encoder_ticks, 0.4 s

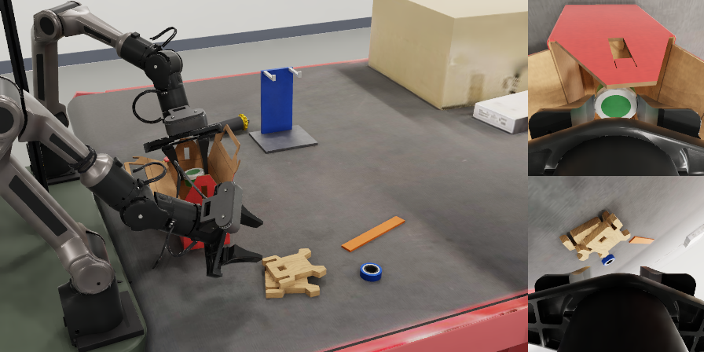R joints -1 68 -7 5 -24 34, 276 -316 98, 85 -1 -53, 35 77 54, 59. L joints -49 107 -80 -16 50 58, 249 -55 116, 10 -38 -92, 98 -12 15, 44. Camera -63 -1136 692, 35 81 -47, 92 -40 0
2032,2816,1968,2105,1779,2434,59,1495,3264,1139,1865,2613,2706,44

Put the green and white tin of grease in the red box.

2032,2816,1968,2105,1779,2434,60,1498,3361,1033,1886,2744,2669,32
